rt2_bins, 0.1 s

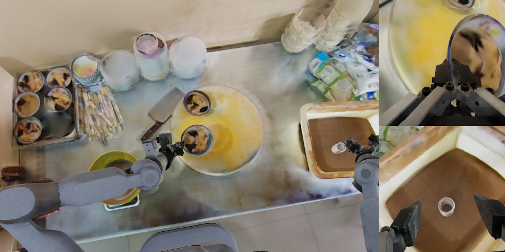R 334 -722 214, 46 -45 -77, -69 -72 0, 66. L 464 -63 164, 50 -46 -73, -14 -88 45, 4. Camera 151 -38 1280, 32 -5 -95, -16 -99 0

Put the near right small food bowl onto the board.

0 128 128 128 128 128 128 65 117 116 122 128 130 125 255
